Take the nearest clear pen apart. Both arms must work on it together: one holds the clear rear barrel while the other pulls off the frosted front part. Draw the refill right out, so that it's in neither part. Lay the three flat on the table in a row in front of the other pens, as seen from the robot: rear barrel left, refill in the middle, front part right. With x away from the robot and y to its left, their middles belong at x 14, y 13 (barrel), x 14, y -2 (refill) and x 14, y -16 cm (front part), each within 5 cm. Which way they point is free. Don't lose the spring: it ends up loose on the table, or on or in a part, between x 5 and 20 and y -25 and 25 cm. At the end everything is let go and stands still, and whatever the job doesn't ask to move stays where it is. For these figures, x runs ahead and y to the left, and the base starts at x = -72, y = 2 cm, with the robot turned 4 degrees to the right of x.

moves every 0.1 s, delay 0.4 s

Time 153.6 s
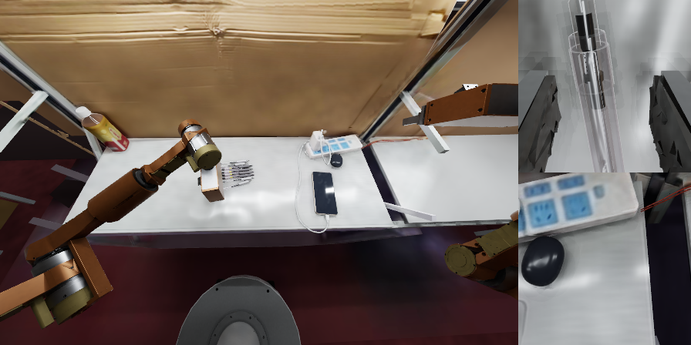C561 R601570324499582558600500501084e609588248 L468638305499600499478501598022e410587248 E500547

L500505500
L500505500
L500503500
hold
hold
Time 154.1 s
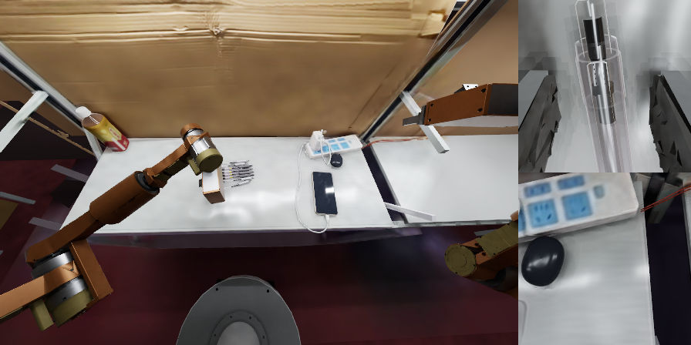C561 R601570324499582558600500501084e609588248 L468640305499600499478501598022e410587247 E500547

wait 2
R500500500500500500460 L499500500500501500486
R500500500500500500460 L499500500500501500486
R500500500500500500461
R500500500500500500477
R500500500500500500492
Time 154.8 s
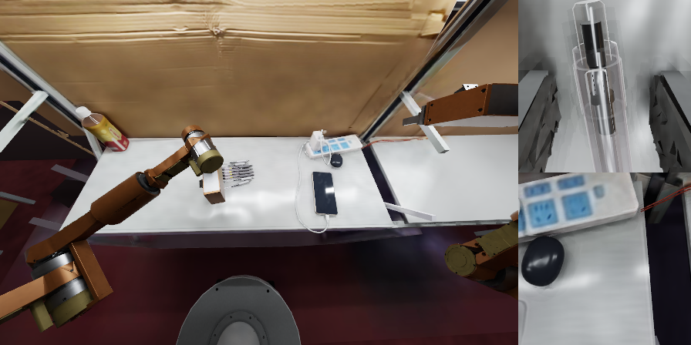C561 R601570324499582558600500501064e609588248 L468641305499600499478501598012e410588247 E500547

hold
hold
hold
hold
hold
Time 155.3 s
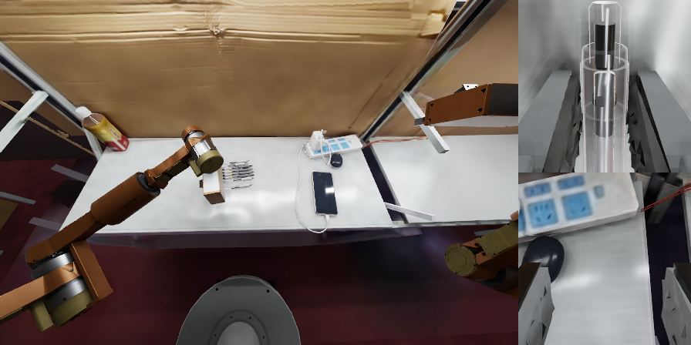C561 R601570324499582558600500501026e609588248 L468641305499600499479501598010e410588247 E500547

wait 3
L501492497
L501484495
L497481493500503503500
L493481492500507506500
L490482491500509509500
L487483491499510510500
L485483491499511510500
L485482491499511510500
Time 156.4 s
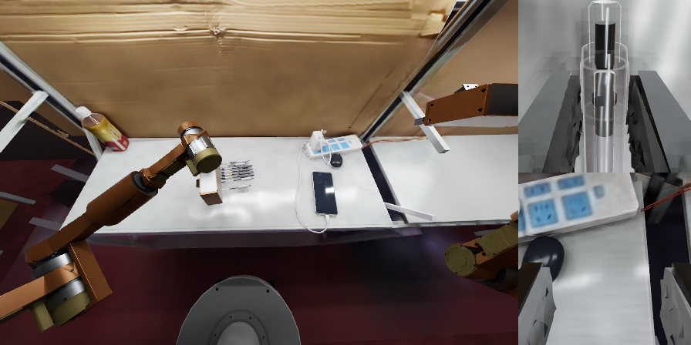C561 R601570324499582558600500501026e609588248 L466635302494600498484501599010e411587248 E500547

L492490495499506506500
L498497500
hold
hold
R499501500e499500500
